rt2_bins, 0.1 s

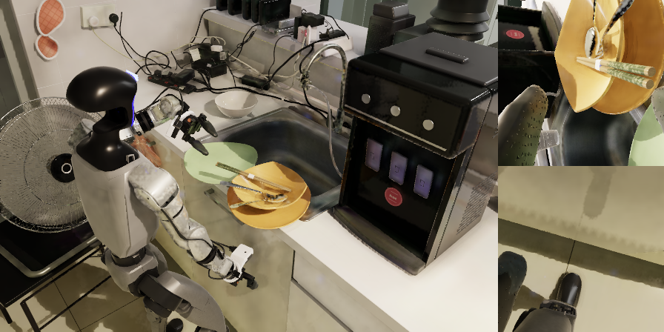R 249 -186 -275, 56 -2 -83, 7 -99 7, 77. L 292 -15 145, -2 -92 -40, -24 40 -89, 60. Camera -443 -793 784, 63 54 -56, 65 -76 0

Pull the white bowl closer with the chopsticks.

0 128 128 128 128 128 128 2 128 128 128 128 128 128 67
